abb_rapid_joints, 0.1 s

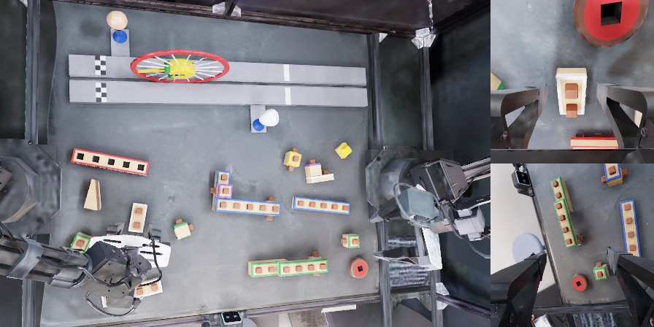R joints 24 -48 44 0 58 45, -107 -249 238, -24 51 -82, 88 -24 -41, 64. L joints -32 4 43 18 50 55, -90 216 29, 26 -5 -97, 17 98 0, 51. Camera -4 197 870, 7 -27 -96, -2 -96 27
T_ROB_R: MoveAbsJ [23.6,-48.0,44.4,-0.1,57.7,45.1], vmax, fine, tool0;
T_ROB_R: g_MoveTo 63.8;
T_ROB_L: MoveAbsJ [-32.4,4.0,43.0,17.9,49.5,54.8], vmax, fine, tool0;
T_ROB_L: g_MoveTo 50.5;

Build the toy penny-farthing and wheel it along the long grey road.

T_ROB_L: MoveAbsJ [-31.9,5.8,43.5,18.5,47.7,54.0], vmax, fine, tool0;
T_ROB_L: g_MoveTo 50.0;
